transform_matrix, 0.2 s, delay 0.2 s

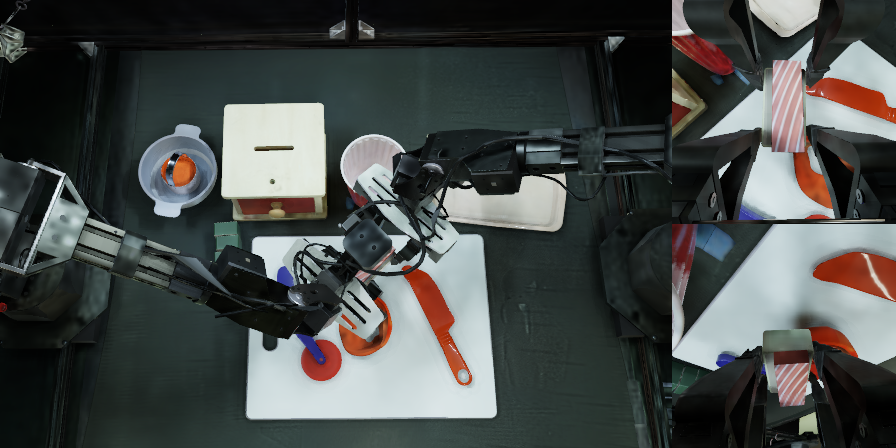R 26 -38 89, -21 21 -96, -71 -70 0, 37. L -10 -1 87, 43 -42 -80, -70 -71 -1, 37. Camera -238 29 991, 32 0 -95, -1 -100 0
right matrix: 0.670 -0.713 -0.206 0.026 -0.681 -0.701 0.211 -0.038 -0.294 -0.001 -0.956 0.089; gripper: 0.037
left matrix: 0.567 -0.705 0.427 -0.010 -0.568 -0.709 -0.418 -0.001 0.597 -0.005 -0.802 0.087; gripper: 0.037

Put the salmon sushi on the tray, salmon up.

right matrix: 0.665 -0.718 -0.204 0.027 -0.686 -0.696 0.215 -0.040 -0.296 -0.003 -0.955 0.090; gripper: 0.026
left gripper: 0.050
